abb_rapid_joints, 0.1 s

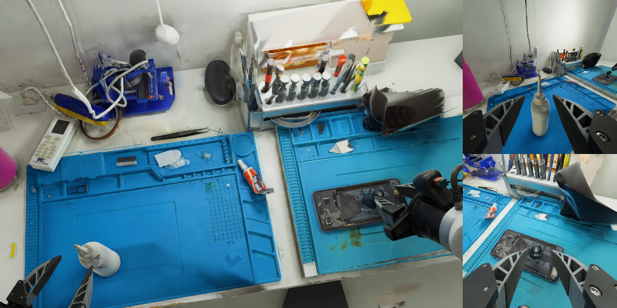R joints -145 -50 118 -130 34 40 13, 286 -307 86, 60 21 -77, 32 -95 0, 41. L joints 139 -95 -126 -125 -9 -3 -61, 250 230 142, 83 -49 -27, -51 -86 0, 50. Camera 95 13 851, 39 -7 -92, -18 -98 0
T_ROB_R: MoveAbsJ [-144.7,-50.3,117.6,-130.1,34.2,39.8,13.0], vmax, fine, tool0;
T_ROB_R: g_MoveTo 41.0;
T_ROB_L: MoveAbsJ [138.8,-95.2,-125.5,-125.1,-8.9,-2.7,-60.8], vmax, fine, tool0;
T_ROB_L: g_MoveTo 50.1;

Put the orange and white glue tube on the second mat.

T_ROB_R: MoveAbsJ [-144.8,-50.1,117.7,-130.5,34.4,39.7,13.1], vmax, fine, tool0;
T_ROB_R: g_MoveTo 42.2;
T_ROB_L: g_MoveTo 49.9;
